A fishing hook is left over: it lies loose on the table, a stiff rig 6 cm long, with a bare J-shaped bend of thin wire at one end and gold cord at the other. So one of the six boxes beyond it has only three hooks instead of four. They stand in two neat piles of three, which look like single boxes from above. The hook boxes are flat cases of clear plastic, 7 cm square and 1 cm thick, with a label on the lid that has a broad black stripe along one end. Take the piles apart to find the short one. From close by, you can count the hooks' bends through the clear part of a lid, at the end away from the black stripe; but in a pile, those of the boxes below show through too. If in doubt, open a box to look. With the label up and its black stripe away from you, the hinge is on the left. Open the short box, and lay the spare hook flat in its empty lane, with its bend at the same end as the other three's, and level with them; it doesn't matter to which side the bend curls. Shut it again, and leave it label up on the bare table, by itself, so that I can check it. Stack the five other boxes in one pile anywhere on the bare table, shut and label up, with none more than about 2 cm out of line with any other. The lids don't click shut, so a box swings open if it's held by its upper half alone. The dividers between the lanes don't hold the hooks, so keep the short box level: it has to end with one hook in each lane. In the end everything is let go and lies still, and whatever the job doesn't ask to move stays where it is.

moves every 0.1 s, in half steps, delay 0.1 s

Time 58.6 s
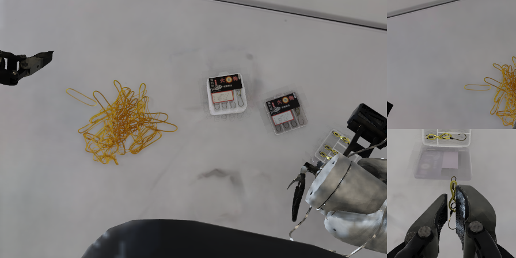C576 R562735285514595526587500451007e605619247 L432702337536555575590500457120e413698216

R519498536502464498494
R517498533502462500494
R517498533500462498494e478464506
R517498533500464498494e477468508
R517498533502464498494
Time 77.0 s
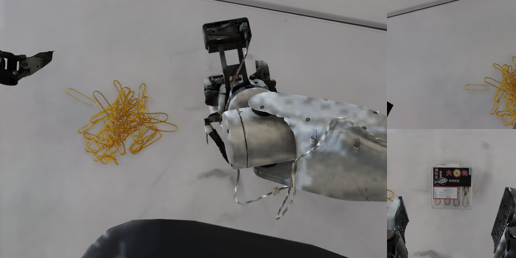C576 R517724325489580559598500519084e587635261 L432702337536555575590500457120e413698216

hold
hold
hold
hold
hold
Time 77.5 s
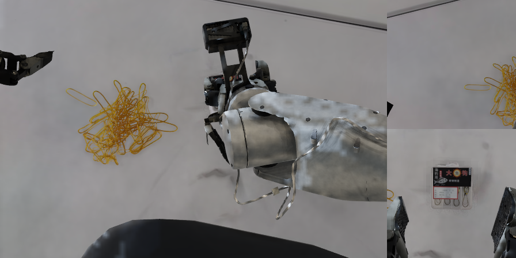C576 R517724325489580559598500519084e587635261 L432702337536555575590500457120e413698216

done
